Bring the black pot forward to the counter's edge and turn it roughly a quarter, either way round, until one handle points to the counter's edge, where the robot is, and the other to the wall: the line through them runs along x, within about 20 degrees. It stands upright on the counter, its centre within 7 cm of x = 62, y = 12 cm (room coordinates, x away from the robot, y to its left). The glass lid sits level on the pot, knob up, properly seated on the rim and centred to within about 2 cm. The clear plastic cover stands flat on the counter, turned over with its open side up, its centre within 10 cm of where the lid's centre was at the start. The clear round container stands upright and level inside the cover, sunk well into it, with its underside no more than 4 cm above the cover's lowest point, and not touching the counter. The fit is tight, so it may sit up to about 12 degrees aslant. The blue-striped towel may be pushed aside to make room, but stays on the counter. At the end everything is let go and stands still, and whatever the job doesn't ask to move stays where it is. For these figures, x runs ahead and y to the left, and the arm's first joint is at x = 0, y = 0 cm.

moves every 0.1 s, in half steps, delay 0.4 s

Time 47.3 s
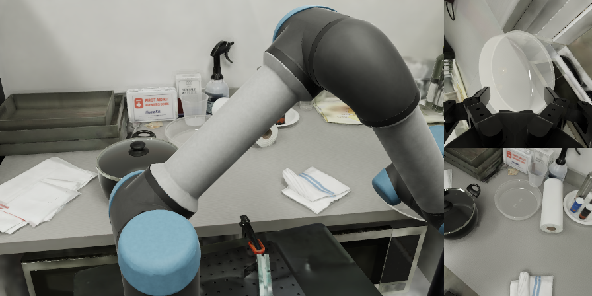C528 R641654491536575556460567437084

R495550493520500488500
R494552495520500488500
R495544496515500491500
R494544495519500490500
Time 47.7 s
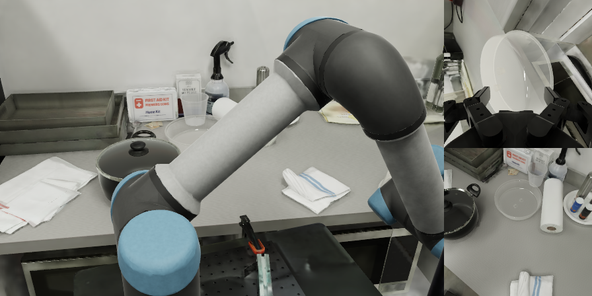C528 R641658490540567562464574444084

R494544495521500486500
R495546493525500485500
R497540495523500485500
R497536497527500483500
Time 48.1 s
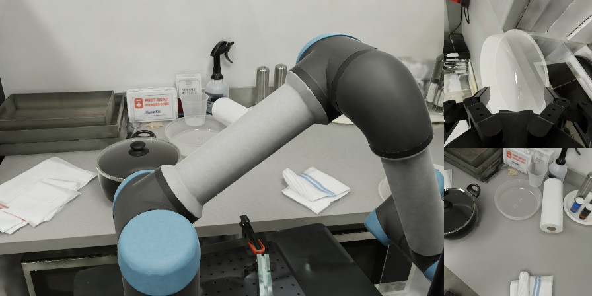C528 R640663489543560567468580450084

R498532499529500480500
R504524511528500482500
R511518522528500482500
R515512533525500485500
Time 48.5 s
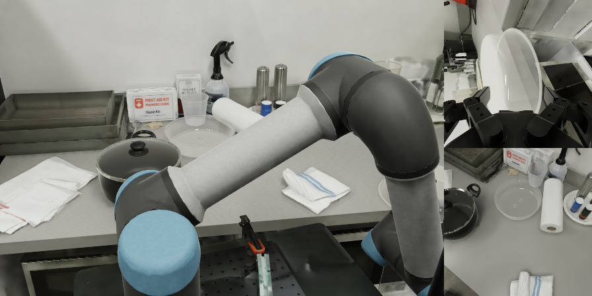C528 R640668489547551573473586457084

R514508530520500488500
R515506535519500490500
R517504540517500488500
R514504537516500490500
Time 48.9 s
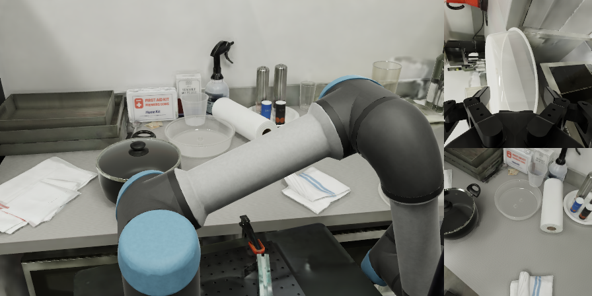C528 R640670490550538578479592468084

R510492529513498490500
R505480519512498492500
R503468513509496495500
R499460507509496495500
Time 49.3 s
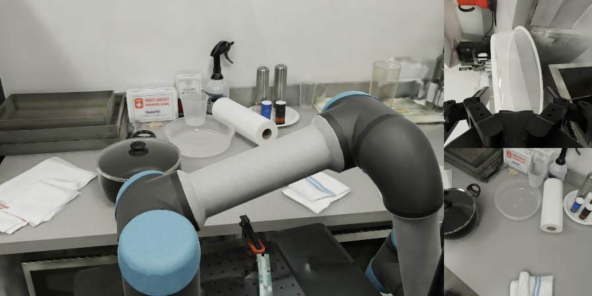C528 R643671493552529580484596475084

R499456504508496496500
R500450503507498495500
R502460501507498495500
R502460501507498495500
